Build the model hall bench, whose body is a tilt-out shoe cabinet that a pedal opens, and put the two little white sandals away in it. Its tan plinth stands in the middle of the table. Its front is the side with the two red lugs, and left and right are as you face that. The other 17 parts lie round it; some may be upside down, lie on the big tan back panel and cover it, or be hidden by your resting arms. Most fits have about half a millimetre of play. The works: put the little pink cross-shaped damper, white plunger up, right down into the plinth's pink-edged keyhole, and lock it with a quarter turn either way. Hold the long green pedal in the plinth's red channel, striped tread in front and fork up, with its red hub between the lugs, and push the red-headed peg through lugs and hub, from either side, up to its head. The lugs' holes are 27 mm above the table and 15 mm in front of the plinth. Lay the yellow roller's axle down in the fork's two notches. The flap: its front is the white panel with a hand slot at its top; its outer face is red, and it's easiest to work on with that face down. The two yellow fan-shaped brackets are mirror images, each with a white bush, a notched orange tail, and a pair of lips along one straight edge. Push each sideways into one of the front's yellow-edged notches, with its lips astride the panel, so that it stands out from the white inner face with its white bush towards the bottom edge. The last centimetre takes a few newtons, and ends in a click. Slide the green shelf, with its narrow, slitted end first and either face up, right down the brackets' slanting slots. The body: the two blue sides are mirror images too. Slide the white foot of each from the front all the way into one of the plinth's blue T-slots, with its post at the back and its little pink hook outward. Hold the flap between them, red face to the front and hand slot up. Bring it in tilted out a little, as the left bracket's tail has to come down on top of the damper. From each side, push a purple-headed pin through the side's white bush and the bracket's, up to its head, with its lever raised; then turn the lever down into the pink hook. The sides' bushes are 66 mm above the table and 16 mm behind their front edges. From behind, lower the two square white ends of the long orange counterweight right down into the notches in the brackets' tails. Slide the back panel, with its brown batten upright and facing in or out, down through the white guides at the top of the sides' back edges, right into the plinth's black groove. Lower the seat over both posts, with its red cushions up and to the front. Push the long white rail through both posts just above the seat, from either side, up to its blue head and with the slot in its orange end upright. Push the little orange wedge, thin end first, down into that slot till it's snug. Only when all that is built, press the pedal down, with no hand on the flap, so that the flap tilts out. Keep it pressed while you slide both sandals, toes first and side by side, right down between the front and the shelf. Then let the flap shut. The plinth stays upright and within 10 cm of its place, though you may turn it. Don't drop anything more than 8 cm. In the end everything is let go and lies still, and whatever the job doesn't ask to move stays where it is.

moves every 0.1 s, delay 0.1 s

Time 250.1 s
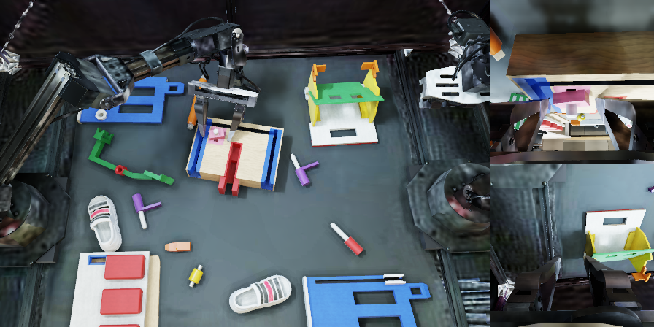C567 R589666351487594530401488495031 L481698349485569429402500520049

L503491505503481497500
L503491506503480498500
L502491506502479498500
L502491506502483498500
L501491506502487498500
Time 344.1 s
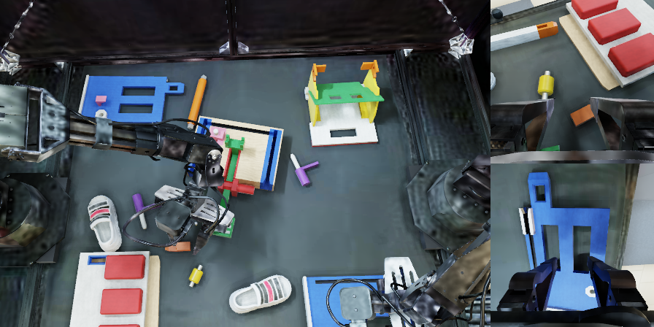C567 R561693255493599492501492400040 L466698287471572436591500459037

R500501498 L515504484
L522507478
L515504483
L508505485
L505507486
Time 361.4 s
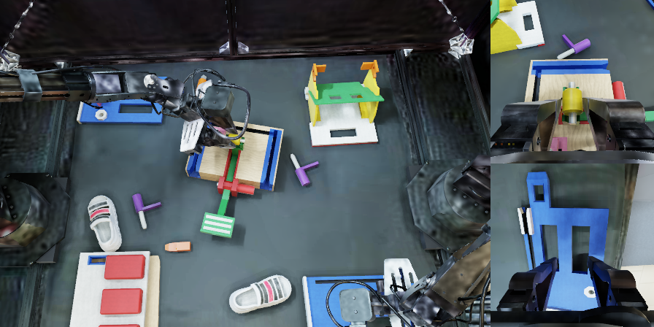C567 R561693255493599492501492400040 L493686341569571486520499598020

L498508500
L498508500
L498507500
L497508499
L498504499
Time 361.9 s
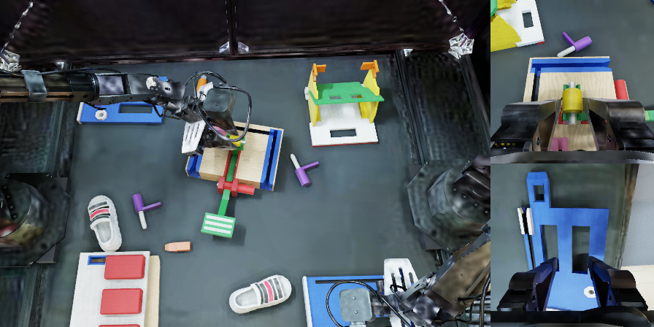C567 R561693255493599492501492400040 L493688342569571486520499598020

L498502499499499500490
L497503499
L497503499
L498502500
L497503500
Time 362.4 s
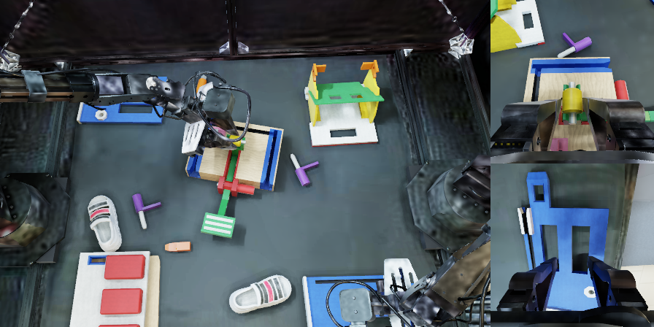C567 R561693255493599492501492400040 L493688342570571486520499598020

L497502499
L497502500
L497503500
L498501500
L497503500
L497503500
L498501499
L498502499
L497503500
L497502500
L497502500
L497502499
L497503500
L498501500
L497502500
L498501500
L497502500
L497503499
L498502499
L498502499
L498501500
L499501500499500500514
L500502500499500500514
L500502500499500500511
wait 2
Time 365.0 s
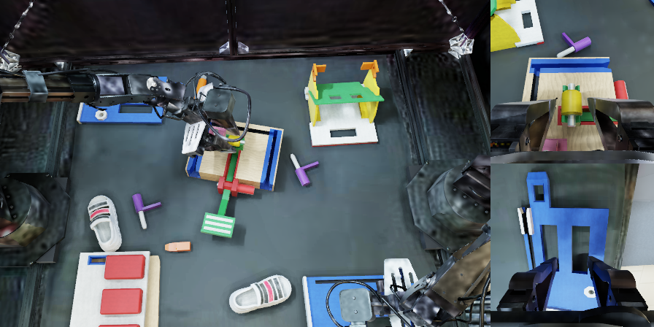C567 R561693255493599492501492400040 L493688341570570486520500598032

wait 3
R498505503500500499500 L498497503
R495510505500500498500 L495495504501499500500
R490516507 L488486505502500500500
R486520510498501498500 L482477504503502499500
R489520508 L477463497510509497500
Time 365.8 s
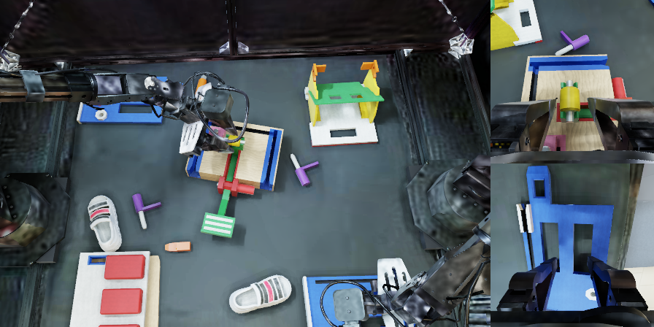C567 R559696256494599491503491400040 L491687341569571485522499598032

R493521506 L475454490517516495500
R499521503 L477449480523523493500
R500521501 L479448475527526493500
R501520502 L484447470529528492500
R502518502 L488445468530528491500
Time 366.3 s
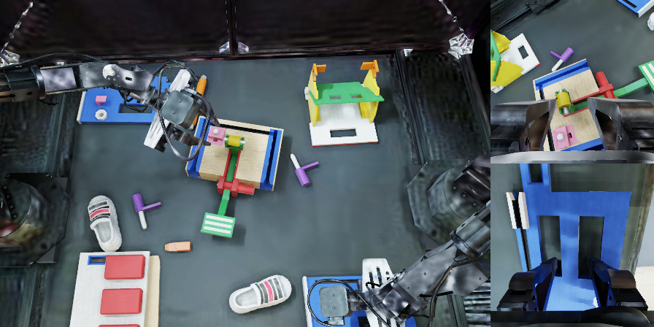C567 R556704256495599490501490401040 L482667335570570486548468582032

R503514502 L489445467530528491500
R504509500500499500500 L489447468530527491500
R502504502 L491445469530527490500
R500500502500500501500 L492445468530527490500
R500500503 L493445467531526490500
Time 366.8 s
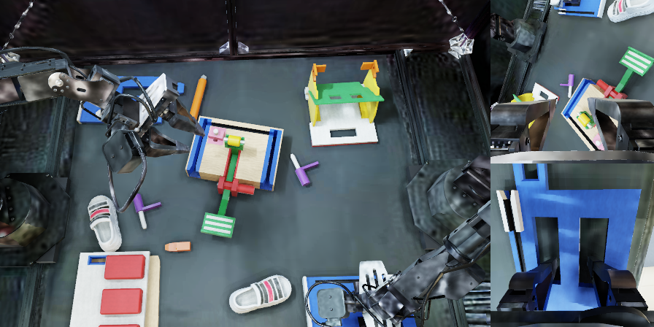C567 R556708256494599490502490401040 L478648322571569487568437537032

R500500502 L493444466531526489500
R501500503 L493443465531526488500
R501500503 L493442465530525487500
R501500502 L493442464530524487500
R502500503 L493441463530524486500
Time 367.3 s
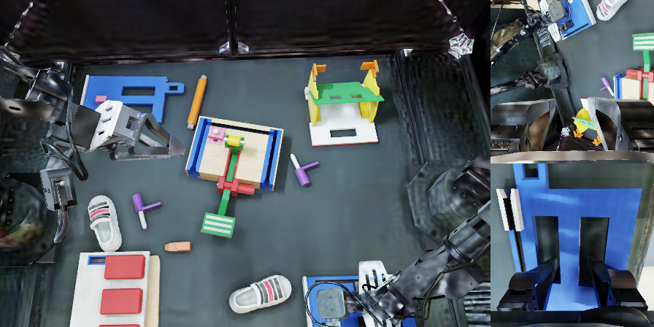C567 R555708256494599490502490401040 L474623305575565489559426467032

R501500502 L494444464528522486500
R501500502 L494445466526520486500
R501500502 L497459475520514490500
R501500502 L500473482513509493500
R501499502 L502487493506504497500
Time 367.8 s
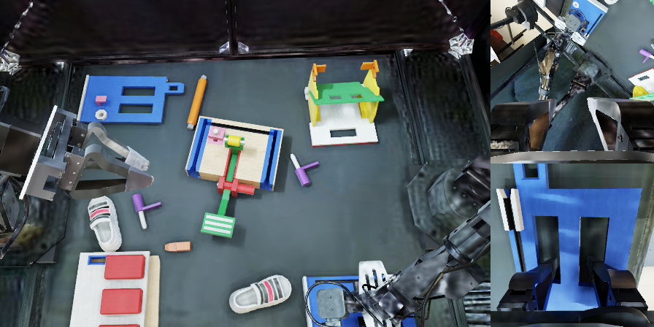C567 R555708256494599490502490401040 L471603290581557487530440426032

R501500503 L503495498
R501500502 L503498500
R502500502 L504498500
R501500503 L504498500
R501500502 L504498500
R501499502 L504498500
R501500502 L504498500
R501500502 L504498500
R501500502 L504498500
L504498500
R501500502 L504498499
R501500502 L504498500
R501499502 L504498500
R501499502 L504498500
L503497500
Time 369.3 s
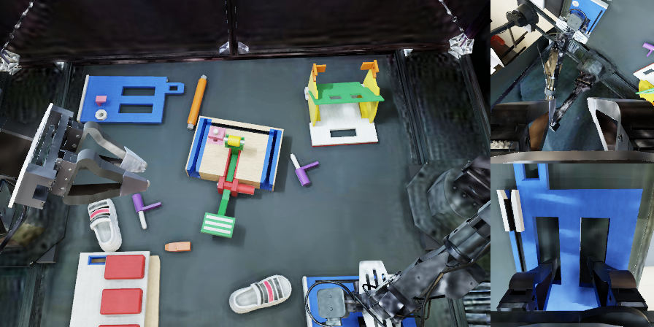C567 R555708256494599490502490401040 L471601289582556487527443422032

L502497500
hold
hold
hold
hold
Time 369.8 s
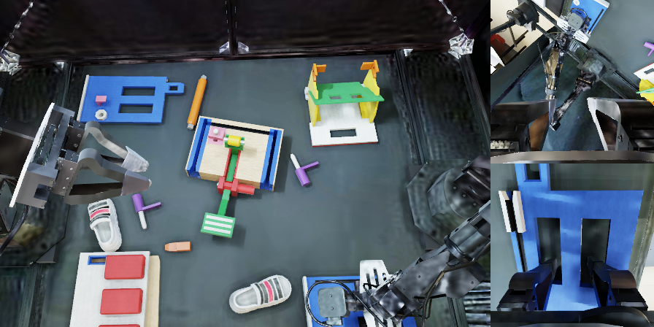C567 R556708256494599490502490401040 L471601289582556487527443422032

hold
hold
hold
R500501500500500500460
R500501500500500500460
R500500500500500500475
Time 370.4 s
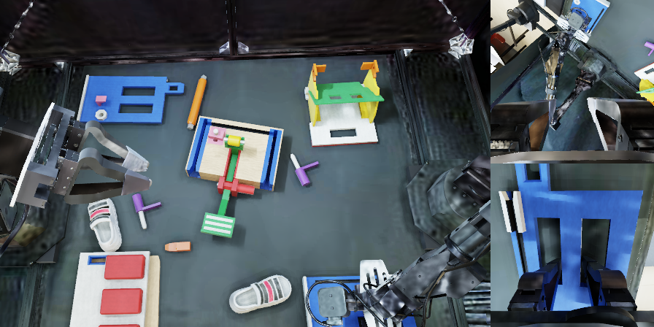C567 R556708256494599490502490401023 L472601289582556487527443423032

R499500500500500500482
R499500500500500500482
R500500500500500500482
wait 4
R498495498
R496489496499500500490
R495477498497500503490
R493468500495501506490
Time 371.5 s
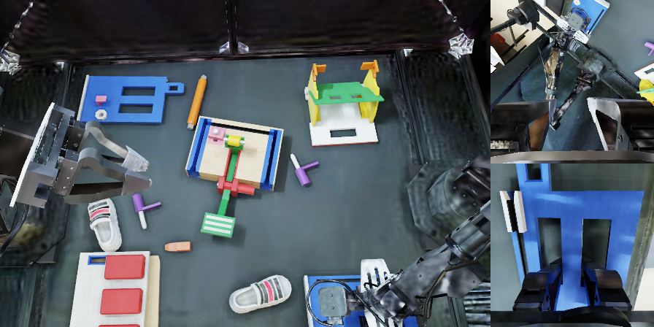C567 R556706257494599490502490400019 L472601289582556487527443423032

R484458503489503515490
R477452506484505521490
R466448510481508528490
R459446513480510531490
R453444515481511533490
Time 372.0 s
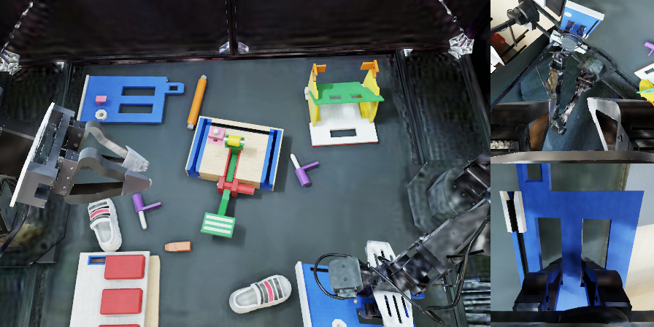C567 R547687259466590471500470405019 L472601289582556487527443423032

R450442518482511534490
R446438518484511534490
R443435518485511534490
R443437519487510532490
R443439520489510531490
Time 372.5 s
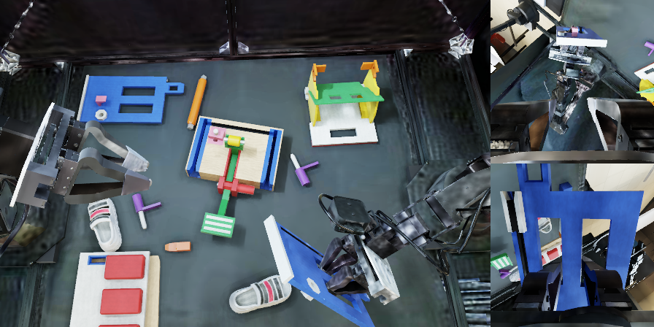C567 R525662266424552462506446416019 L472601289582556487527443423032

R442438520491509531490
R441439520492509531490
R445442520493508529490
R449445519495507528490
R462458514497505521490
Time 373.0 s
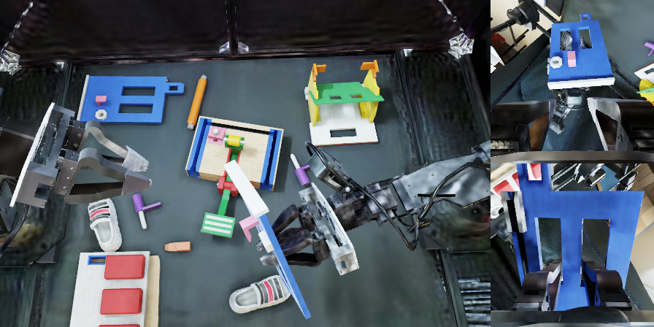C567 R502637275405509469519440422019 L472601289582556487527443423032

R473470510498503515490
R486484505499502508490
R494493502499501504490
R497495501
R497496500
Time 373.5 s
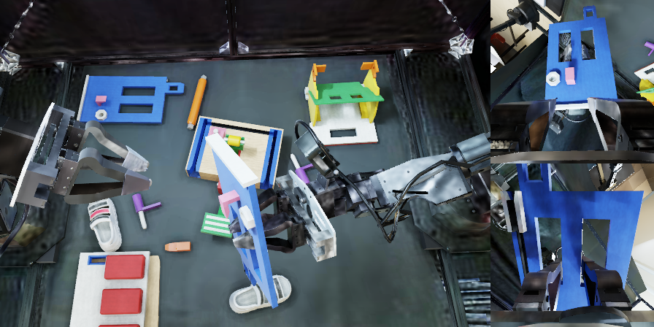C567 R495629279404494473525441424019 L472601289582556487527443423032

R497496500
R497497500
R497497500
R497498500
R497497500
R497497500
R497497500
R497497500
R497497500
R497497500
R497497500
R497498500
R497497500
R497498499
R497498500
R497497500
R498497500
R498497500
R498496499
R498496500
R498497500
R498497500
R498497499
R498497499 L504503498500499500500
R498497500 L508506497499498500500
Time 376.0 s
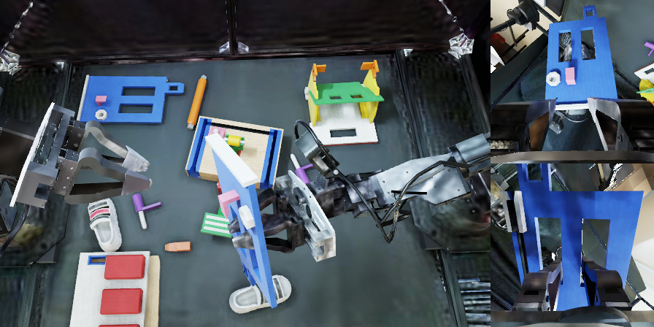C567 R494629279404493473525441424019 L472601289582556488527443423033

R498497500 L519510494498496500500
R498496500 L526512492498495500500
R498495500 L521509493499496500500
R498496500 L518507494499497500500
R498496499 L517507496499497500500
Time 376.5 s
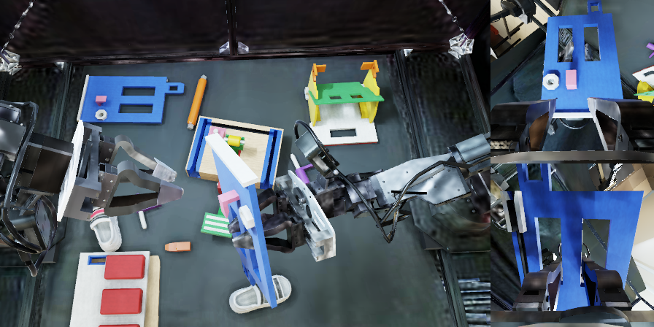C567 R494629279404493473525441424019 L480605287582556492533441426033

R498497499 L517507496499497500500
R498497500 L514505496499497500500
R498496500 L509502496
R498495500 L507501497
R498497499 L506501497500499499500
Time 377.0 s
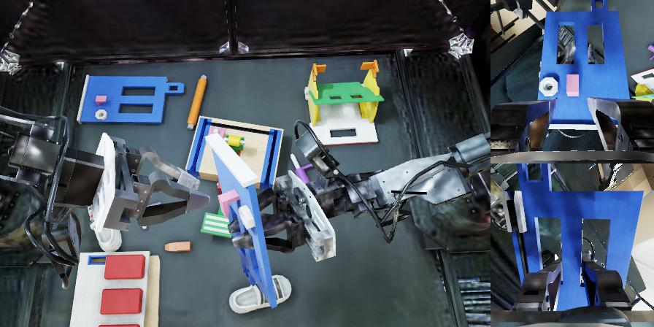C567 R494629279404493473525441424019 L486609286582557494536440428033

R498497499 L507501498499498500500
R498497499 L506501498
R498496500 L504501500
R498497500 L502503502500499500500
R498497501 L500500502
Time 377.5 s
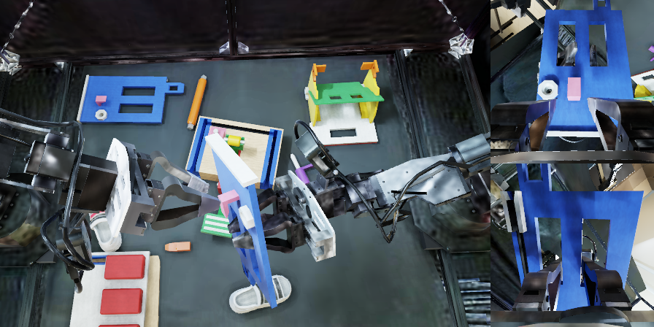C567 R494629279404493473525441424019 L489610285582557496538440429033

R498496499
R498497499
R498496499
R498497501 L499501502
R498496500 L499502501
R498497500
R498496500
R498496499
R498497499
R498497500
R498497500
